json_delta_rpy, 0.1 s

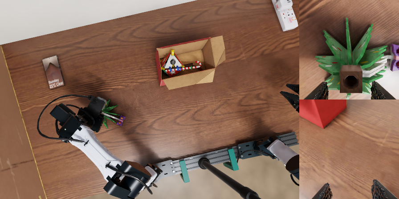R 226 -332 228, 68 45 -58, 56 -83 1, 37. L 309 426 135, 27 -21 -94, -61 -79 0, 38. Camera 209 220 1043, 12 -3 -99, -23 -97 0

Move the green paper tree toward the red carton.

{"left": {"position": {"x": 0.8, "y": 0.5, "z": -2.8}, "grip": 0.42}}
